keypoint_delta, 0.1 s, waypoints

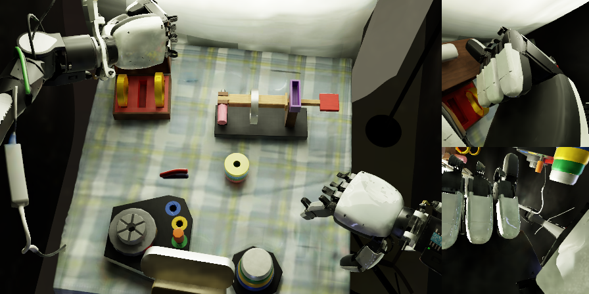R 179 955 294, -68 65 -33, 61 25 -75, 80, tips 40 125 69, 42 18 77, 27 75 4, 41 71 -10, 53 70 -27. L -145 885 680, -1 67 74, 100 0 1, 35, tips 19 -101 82, 19 -41 83, 19 -74 17, 37 -73 8, 51 -74 -6. Camera 1016, 0 90 43, 100 0 0

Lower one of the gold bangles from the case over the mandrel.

R500500500502500497497499504t500501500i500499500 L501486477505500499494500498t500501500i500499500
